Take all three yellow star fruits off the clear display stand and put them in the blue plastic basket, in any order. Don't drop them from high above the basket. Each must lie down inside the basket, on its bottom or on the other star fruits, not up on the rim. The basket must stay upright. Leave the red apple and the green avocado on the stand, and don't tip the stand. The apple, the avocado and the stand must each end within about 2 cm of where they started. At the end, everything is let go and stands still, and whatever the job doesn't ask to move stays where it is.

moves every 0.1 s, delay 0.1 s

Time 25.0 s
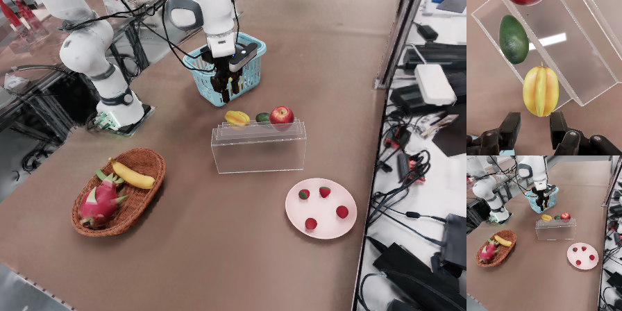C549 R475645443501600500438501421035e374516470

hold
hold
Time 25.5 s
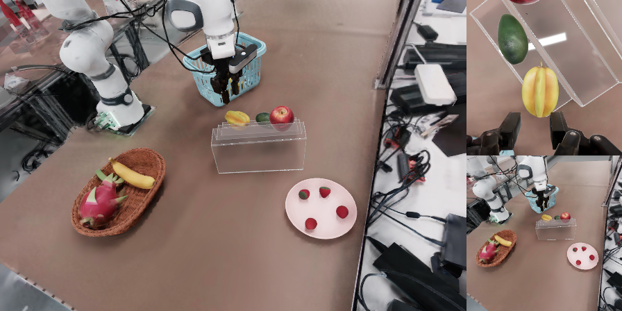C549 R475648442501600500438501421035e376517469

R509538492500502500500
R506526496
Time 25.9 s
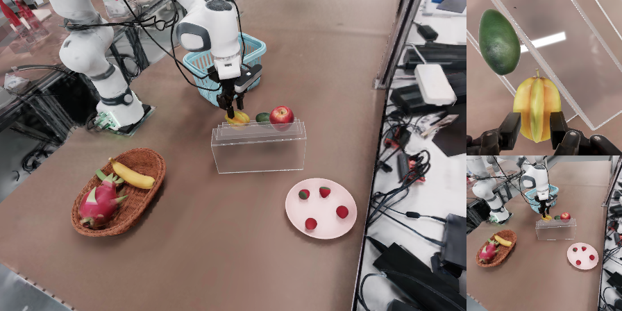C549 R477662440500600500436500423035e387520468

R501508500500500500495
R501504500500500500466
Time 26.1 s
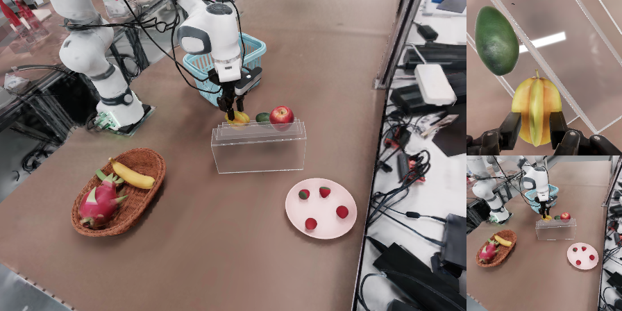C549 R477664440500600500436500423032e388521468

R501502500500500500471
R501500500500500500472
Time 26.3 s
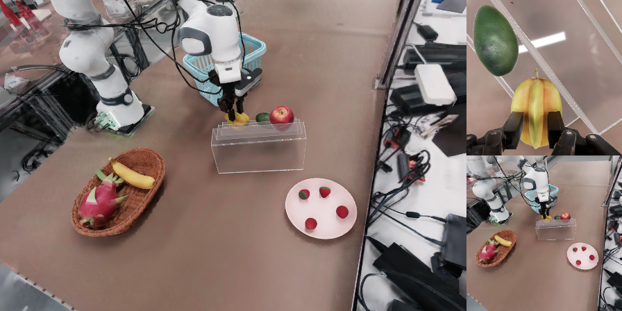C549 R477664440500600500436500423025e388521468

R501500500500500500479
R501500500500500500486
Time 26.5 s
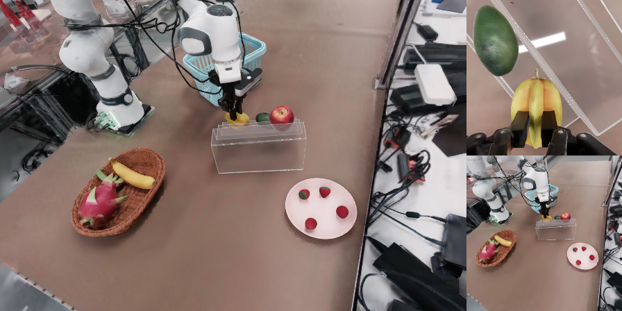C549 R477664440500600500436500423013e388521468

R501500500500500500489
R501489500500500500490
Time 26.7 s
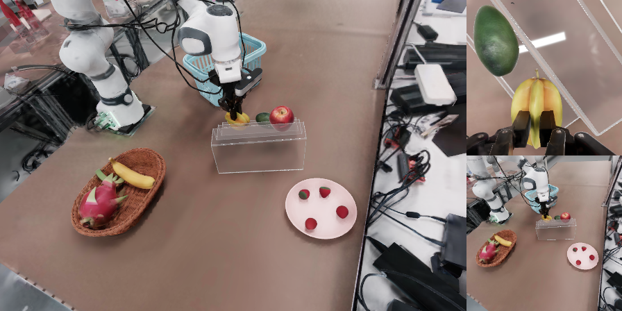C549 R477664440500600500437500423011e388521468

R500479500500500500490
R498457500
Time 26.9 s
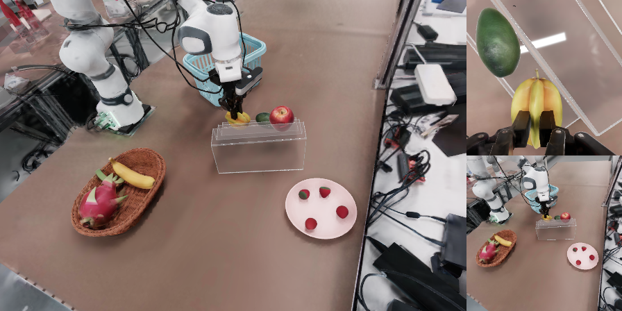C549 R478662440501600500437501423011e387520468

R497444500
R495440509501494501490
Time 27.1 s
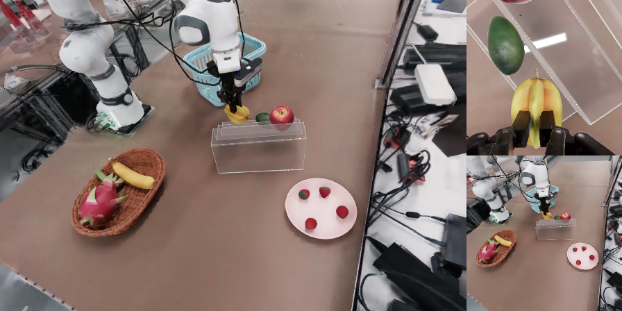C549 R478653440501600500437501423011e381518469

R492445519502488501490
R490453530503487501490
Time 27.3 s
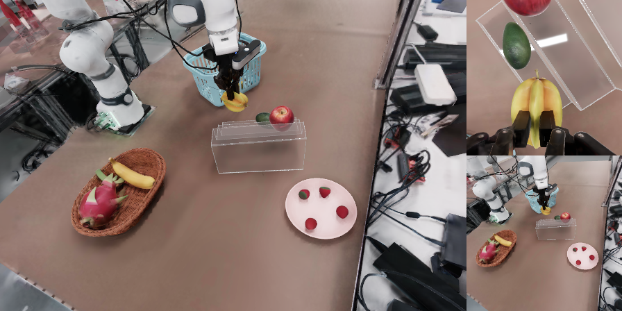C549 R477640443501600501442501419010e373516470

R488454534503487500490
R487455537504486500490
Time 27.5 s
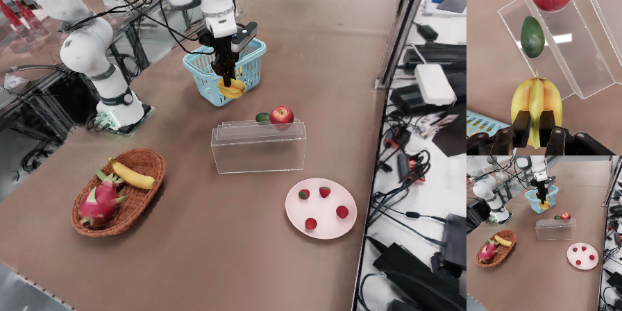C549 R475630449500600503450503413010e366515471

R487455537504487500490
R493475521502493501490
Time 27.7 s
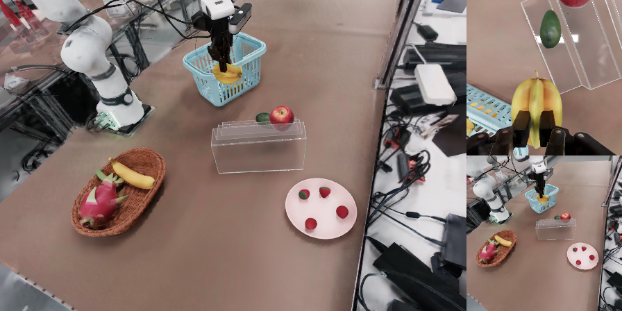C549 R472620457500600506459506409010e359514472

R498493506
R500506496
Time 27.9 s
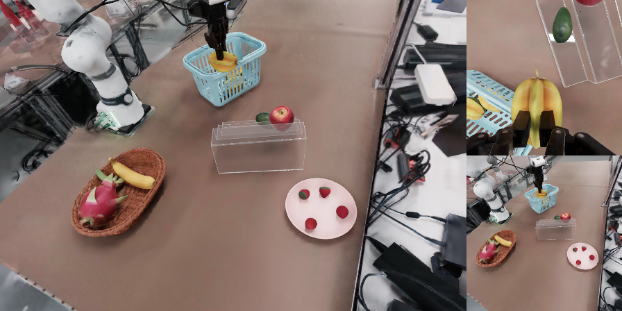C549 R471615461500600507463507407010e356514472

R501502497
hold
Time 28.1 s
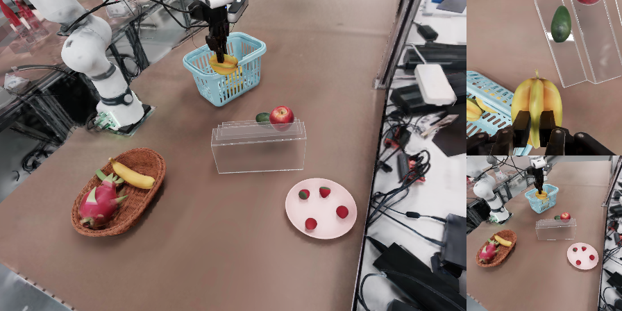C549 R471617461499600507463506407010e357514472

hold
hold
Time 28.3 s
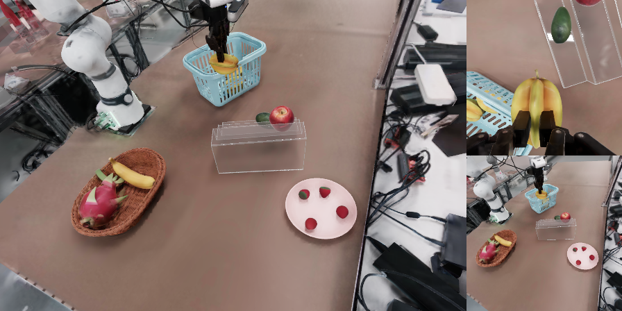C549 R471616460499600507463506407010e357514472

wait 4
R499501505500498500490e499500500
R498501517502491500490e499500501
R496502534503483500490e498500501
